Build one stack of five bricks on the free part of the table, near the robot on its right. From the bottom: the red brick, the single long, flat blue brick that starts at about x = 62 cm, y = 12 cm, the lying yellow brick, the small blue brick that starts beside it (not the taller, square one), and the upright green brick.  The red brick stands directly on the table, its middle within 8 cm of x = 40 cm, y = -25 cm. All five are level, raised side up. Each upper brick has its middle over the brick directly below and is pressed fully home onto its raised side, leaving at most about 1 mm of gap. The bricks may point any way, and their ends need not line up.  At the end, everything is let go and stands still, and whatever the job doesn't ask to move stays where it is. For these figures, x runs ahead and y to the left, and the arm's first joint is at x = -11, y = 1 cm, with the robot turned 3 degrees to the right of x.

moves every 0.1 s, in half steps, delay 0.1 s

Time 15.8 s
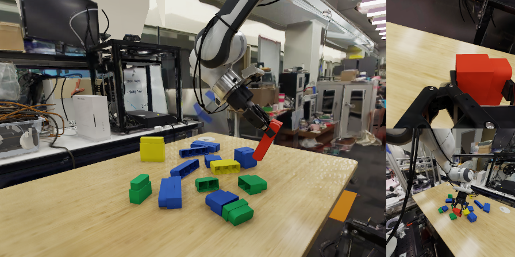C513 R564541413566567466456498410055e582422366

R560502579497490468490
R566506583496490466490
R570510587496490464490
R555506577497492470490
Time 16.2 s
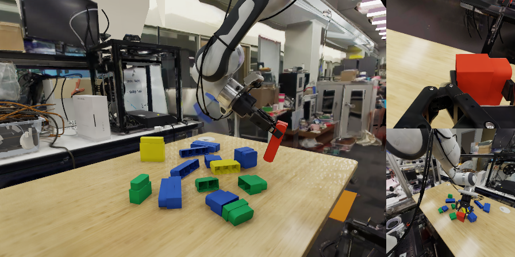C513 R572543420574558465459497409055e580430370

R552508579499492470490
R552506581497492468490
R552504581499490468490
R550508578499490470490
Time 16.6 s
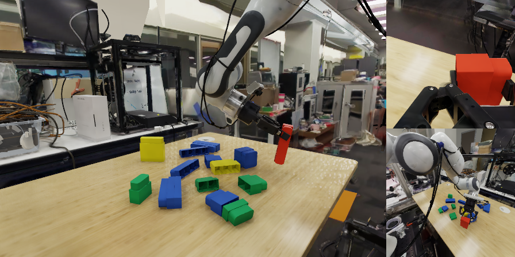C513 R581547428581545463461495408055e577444374

R541512570501492474490
R531512562503492476490
R520512553507494480490
R510512545509494484490
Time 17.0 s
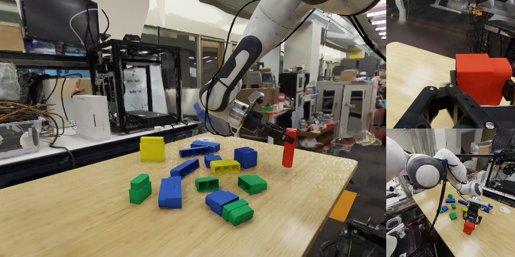C513 R587552433585537463462493408055e576455376

R504500538511494486490
R502496536511494488490
R502492534513494489490
R502488534513494489490
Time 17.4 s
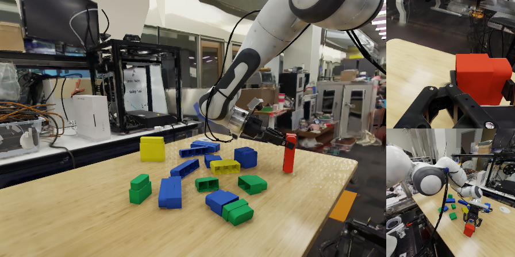C513 R587556433585536463462493408055e576462377

R505488532513494489490
R505490532510494490490
R505494532510494490490
R505498532512492491490
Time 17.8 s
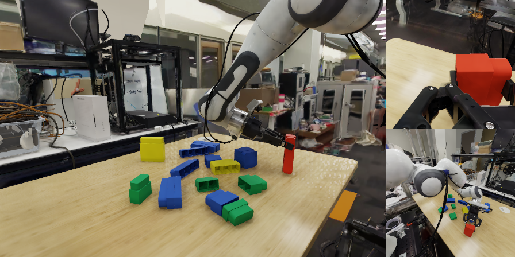C513 R587556434586536462462493408055e575463377

R505502532512492491490
R507506532512492493490
R507506532512494493490
R507506532512494493490
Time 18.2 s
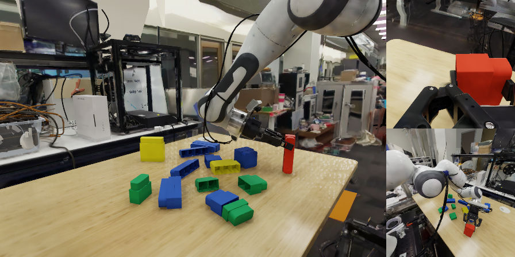C513 R587556434586535463462494408055e575465376

R507506532512494493490
R507506530512492495490
R509506530512492495490
R509506530512492495490
